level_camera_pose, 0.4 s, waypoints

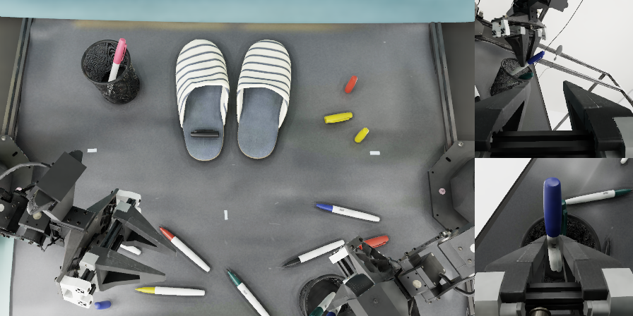R 141 658 -43, -56 75 -36, -53 1 85, 10. L -99 544 23, 96 2 -29, -24 -51 -83, 31. Camera 784, -1 96 28, 100 1 0
R535664239444575464447501585010 L475636256596502471476449417031

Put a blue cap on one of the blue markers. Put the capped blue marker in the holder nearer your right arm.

R536670240445575464447501585000 L475638256595508471481443420032
